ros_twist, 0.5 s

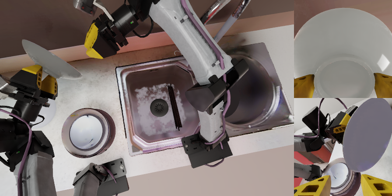R 341 79 355, -25 93 -28, 89 11 -44, 35. L 341 233 297, 82 -57 1, -10 -12 99, 68. Camera 98 3 699, 22 -7 -97, -29 -96 0

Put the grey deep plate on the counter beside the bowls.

right_twist: {linear: {x: -0.027, y: 0.077, z: -0.013}, angular: {x: -0.01, y: 0.01, z: 0.01}}
right_gripper: {position: 0.035}
left_twist: {linear: {x: 0.000, y: 0.000, z: -0.001}, angular: {x: 0.00, y: 0.01, z: 0.00}}
left_gripper: {position: 0.026}
